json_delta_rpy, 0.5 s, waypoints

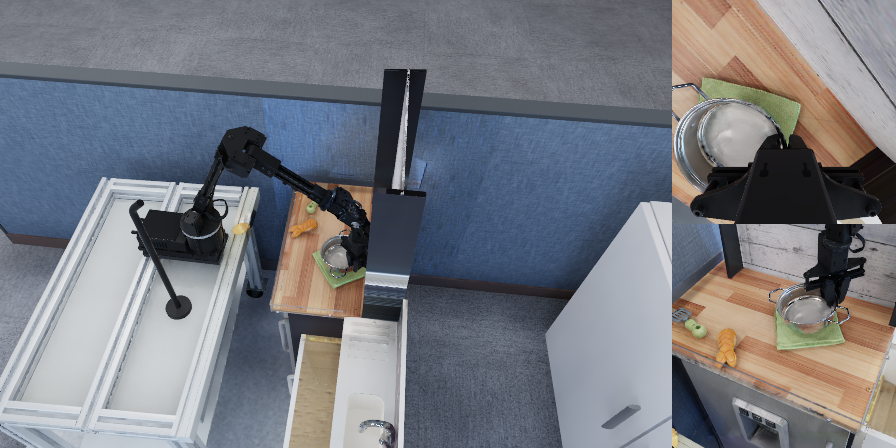R 368 -36 54, 0 -1 -100, 75 -66 1, 8. Camera 404 -693 1028, -8 62 -78, 99 13 0

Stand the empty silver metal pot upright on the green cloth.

{"arm": {"position": {"x": -1.7, "y": -1.7, "z": -18.1}, "rotation": {"roll": 0.6, "pitch": -0.4, "yaw": -0.1}, "grip": 0.00}}
